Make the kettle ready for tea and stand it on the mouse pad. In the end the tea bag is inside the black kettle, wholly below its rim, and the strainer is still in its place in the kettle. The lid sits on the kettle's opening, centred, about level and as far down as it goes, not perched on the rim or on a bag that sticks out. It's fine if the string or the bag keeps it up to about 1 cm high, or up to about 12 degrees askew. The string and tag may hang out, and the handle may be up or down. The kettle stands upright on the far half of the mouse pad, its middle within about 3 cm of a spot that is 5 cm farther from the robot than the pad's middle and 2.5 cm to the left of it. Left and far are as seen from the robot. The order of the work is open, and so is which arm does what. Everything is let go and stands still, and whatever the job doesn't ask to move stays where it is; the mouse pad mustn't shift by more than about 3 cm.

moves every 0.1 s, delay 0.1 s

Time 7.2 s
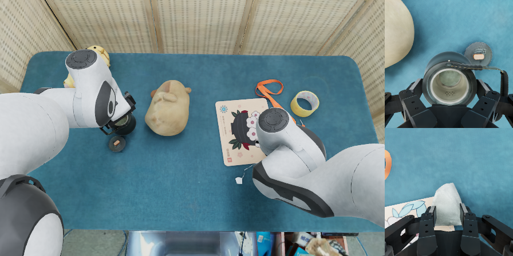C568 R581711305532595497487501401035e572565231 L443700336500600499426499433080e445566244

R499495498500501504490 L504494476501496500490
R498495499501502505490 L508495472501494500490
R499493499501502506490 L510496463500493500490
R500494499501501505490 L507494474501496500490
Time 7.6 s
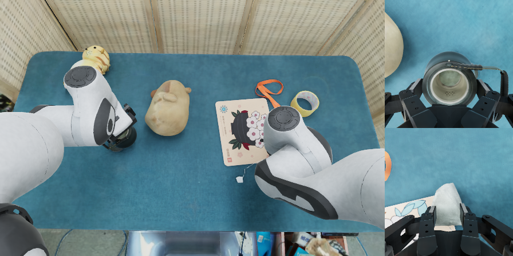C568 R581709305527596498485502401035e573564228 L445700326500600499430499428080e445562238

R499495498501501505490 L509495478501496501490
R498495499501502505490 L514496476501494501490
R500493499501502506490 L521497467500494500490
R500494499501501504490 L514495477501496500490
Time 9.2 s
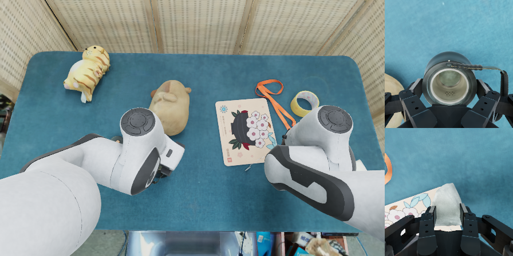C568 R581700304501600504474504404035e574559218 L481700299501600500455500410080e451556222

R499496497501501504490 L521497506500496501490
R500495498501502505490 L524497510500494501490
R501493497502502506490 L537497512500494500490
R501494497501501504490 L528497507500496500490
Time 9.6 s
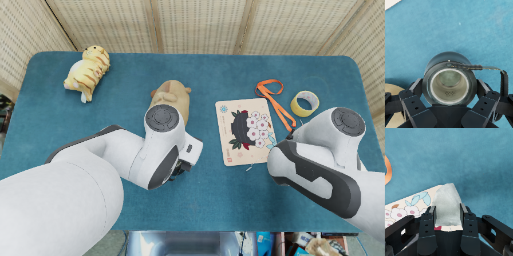C568 R581698303495600506471504404035e574558215 L493700302500600500462500407080e454558226

R499496496501501504490 L521497510500495500490
R500496497501502505490 L522496514500494501490
R503494496502502506490 L533497518500494501490
R502495496501501504490 L526497512500496501490
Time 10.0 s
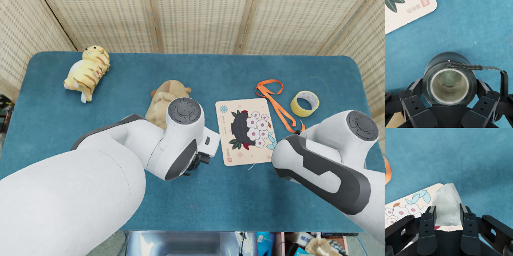C568 R582696302489599508468504405035e573557213 L504700306500600500469500405080e458560231

R499496496501501504490 L520497513500496500490
R500496496501501505490 L521496516500494500490
R502494495502502506490 L531496521500494500490
R502495496501501504490 L524497514500496501490
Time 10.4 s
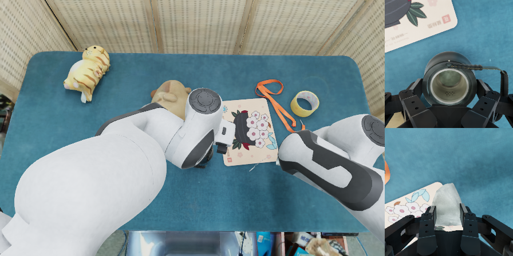C568 R582694301483598510466503406035e572556211 L515700312501600500477500403080e463564236

R500497496501501504490 L519496516501496501490
R501497496501502505490 L519495520501494501490
R503496495502502506490 L528495525500494500490
R503496495502501504490 L522497516499496501490
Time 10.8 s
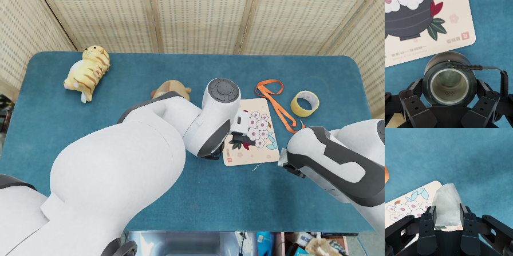C568 R583693299477597512463502407035e572556209 L525700319501600500484500401080e467569242

R501497495502501504490 L518496517500495501490
R501498495501501505490 L519495521501494500490
R503496494501502506490 L526495528501494500490
R503497496501501504490 L519497519500496501490
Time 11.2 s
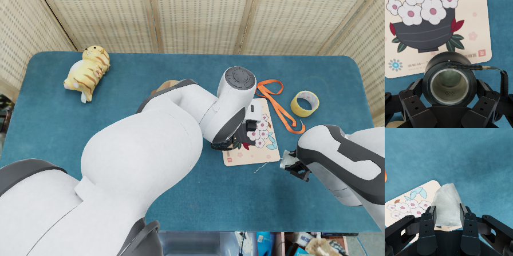C568 R584692298472595514462502408035e572555207 L533700326501600500490500400080e472574246

R501496497502501504490 L516498519500496501490
R500497495502502505490 L518499522500494501490
R503496494502502506490 L523501528500494500490
R503497496501501504490 L519501520500496500490
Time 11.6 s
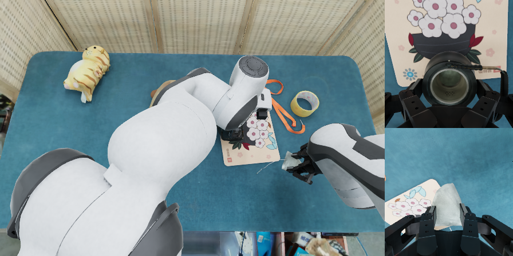C568 R585691296466593516459501409035e572555206 L542702336500600500499500400080e477582252

R501498498501501503490 L514499516500496500490
R500498498502501503490 L510497513500496501490
R501498497502501503490 L511498515
R502498497501501503490 L510499512500498500490
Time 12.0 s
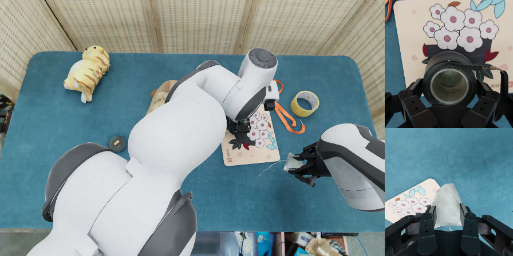C568 R585690294462591518457500410035e572555205 L548704342500600500504500400080e481590257

R500498498 L507497509
R500498499 L505495508500498500490
R501498499501500501490 L505496506
R501498499501501502490 L506497506500498501490
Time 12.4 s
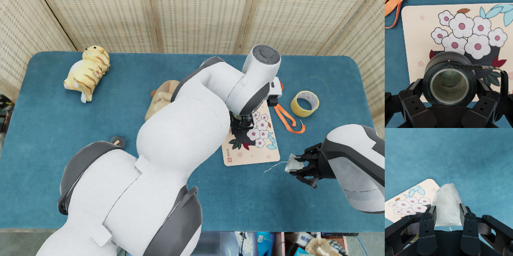C568 R586690294461590519457500410035e572554204 L551705346500600500506500400080e483595259

R501499498 L506497506
L505496506500498500490
R499499499501500501490 L503495504
L501494502
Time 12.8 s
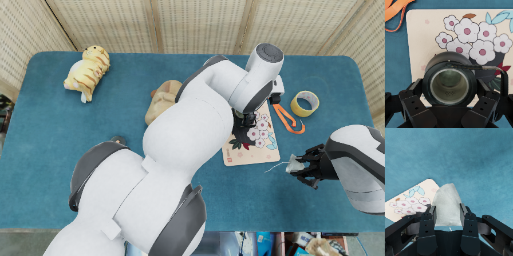C568 R586690293459589520456500410035e572554204 L553706348500600500509500400080e485599260

L501493501
L501494500
L500494500
L500495500
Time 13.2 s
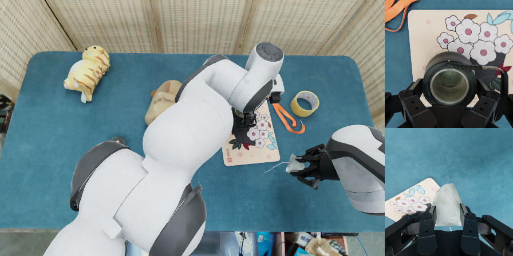C568 R586689293459589520456500410035e572554204 L553706348500600500509500400080e485599260

L501494500
L500495500
L500497500
hold
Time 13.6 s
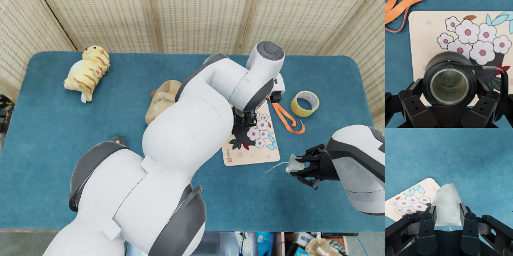C568 R586689293459589520456500410035e572554204 L553705348500600500509500400080e485599260

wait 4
L500504500
L500509499
L500510500
L501509501
L501505501
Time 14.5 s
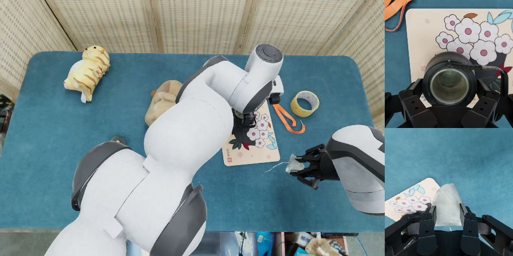C568 R586689293459589520456500410034e572554204 L553707348500600499509499400080e485600260

L501504501
L501504501
L501504501
L501503501501500500514
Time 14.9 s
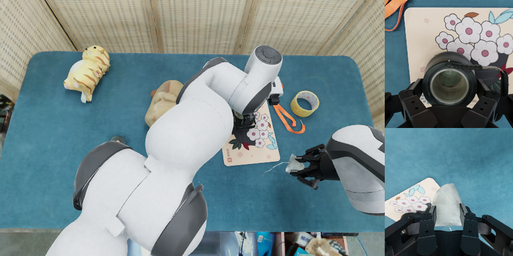C568 R586689293459589520456500410034e572554204 L553709348500600499509499400080e485601260

L501502501501500500506
L500501501500500500506
hold
L499491500
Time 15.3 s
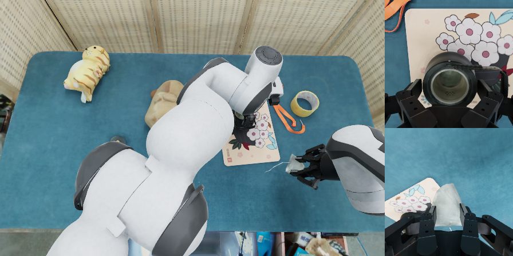C568 R586689293459589520456500410034e572554204 L553709348500600500509500400085e486600260

L501481500
L496469496500499500460
L491465493500498500460
L488469491500497500460
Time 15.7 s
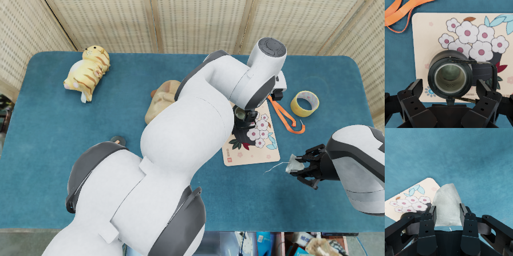C568 R586689293459589520456500410034e572554204 L552700348500600500510500400078e484596258

L481477488500496500467
L476482484499495500476
L472484481500495500485
L481489488500497500494
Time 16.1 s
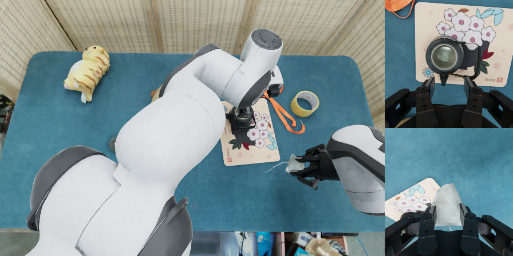C568 R586689293459589520456500410034e572554204 L544690343500600500516500401043e479584253

L481493486500497500500
L477497484500496500500
L469493480500495500500
L478493486501497500500
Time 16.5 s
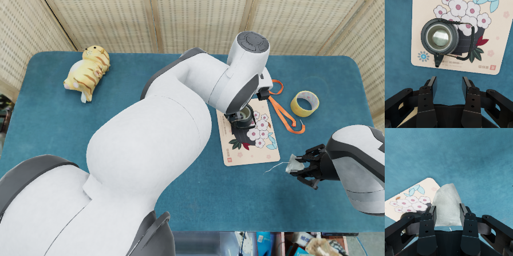C568 R586689293459589520456500410034e572554204 L535686337500600499521500402040e474576248

L480496486500497500500
L477499484500496500500
L468497479500495500500
L478494486501497499500
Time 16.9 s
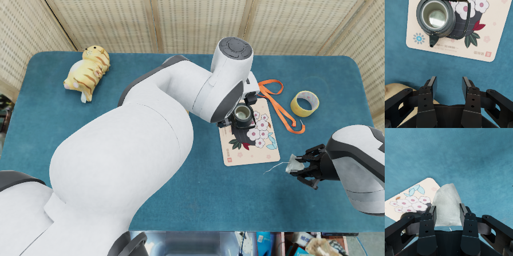C568 R586689293459589520456500410034e572554204 L525684331499600499527499404040e468569242

L480497485500497499500
L478499484500496500500
L468497480500495500500
L478495486501497500500
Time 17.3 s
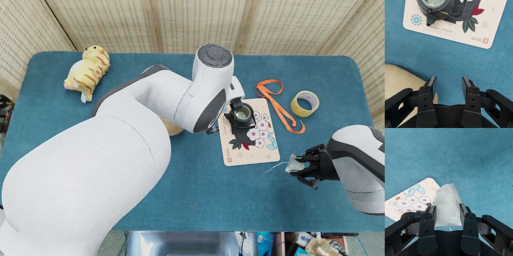C568 R586689293459589520456500410034e572554204 L515682325500600499533499405040e463564235

L480497486501497500500
L477499485500496500500
L467498481500495500500
L476496487
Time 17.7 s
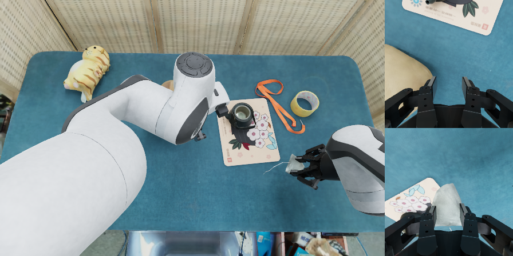C568 R586689293459589520456500410034e572554204 L504681319500600499538500408040e458559228

L479499489501498500500
L475503489500496500500
L464503486500495500500
L475500490
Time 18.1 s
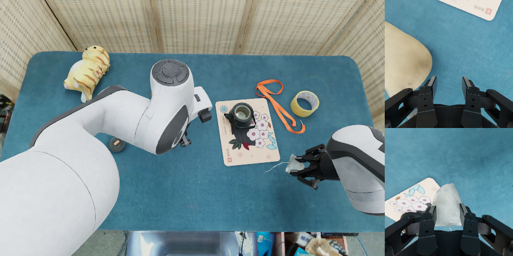C568 R586689293459589520456500410034e572554204 L493681315500600499543500410040e453556222

R496500505 L479502493501497500500
R491500509 L475506495500496500500
R488500513 L462508494500495500500
R493501510 L473504496
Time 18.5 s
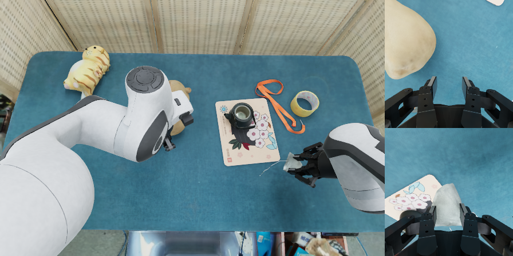C568 R584689295458589520456500410034e572554204 L482682312500600499549499413040e449555219

R491501513 L479506498501498500500
R485500519 L476510500500496501500
R478500525 L464514501500495501500
R486501517 L474509501
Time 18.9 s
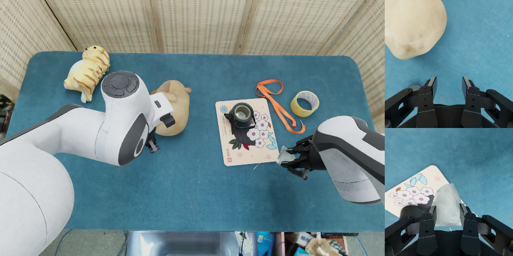C568 R580689300458589520456500410034e572555207 L473684311501600500553499415040e447555217

R489501515 L480510503501498500500
R486501518 L477513504500496500500
R478500526 L466518506500495500500
R485501518 L477512505
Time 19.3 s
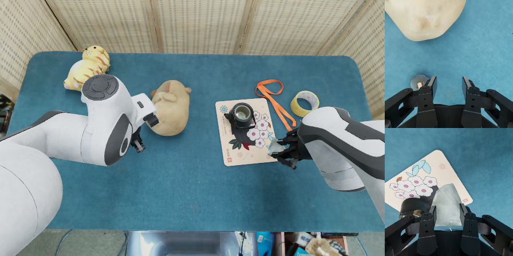C568 R572688308458589521456500410034e573556211 L459689313500600500558500419040e446555220

R488501516 L481510505500497500500
R486500518 L477512505500496500500
R479500524 L467517507500495500500
R485501518 L478513506
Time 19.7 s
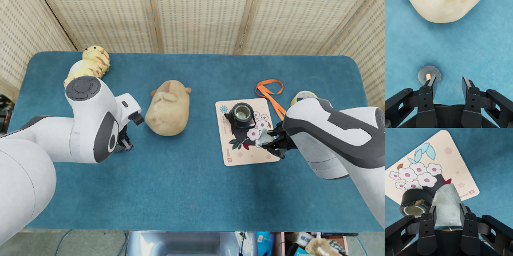C568 R565688316458589521456500410034e573558216 L448694315500600500563500422040e445557225

R491502513 L487509505500498500500
R492501512 L488507505
R489501513 L483509504500498500500
R491501511 L486508503
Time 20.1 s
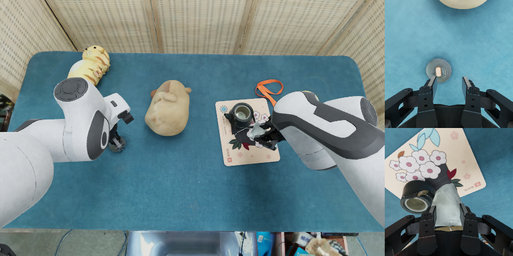C568 R560688321458589520456500410034e573559220 L441698317500600500566500425040e445558230

R495501508 L492505503500499500500
R496500507 L494505502
R495500506 L493505502500499500500
R495501506 L493505502
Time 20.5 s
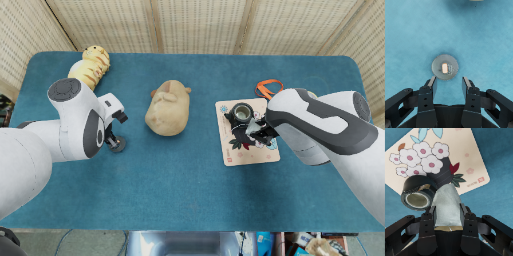C568 R557688324458589520456500410034e573560222 L437700318500600500567500426040e445559232

R496501506 L493504502500499500500
R496501507 L494504502
R498501505 L496503501
R499501503 L499502501
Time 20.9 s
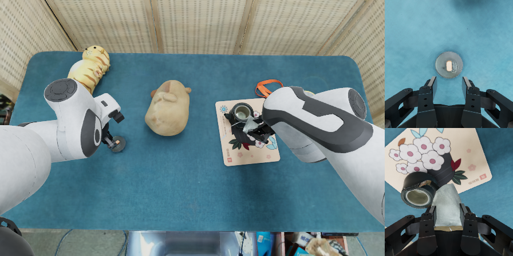C568 R556688326458589520456500410034e573561223 L435701318500600500568500427040e444560234

hold
hold
hold
hold
hold
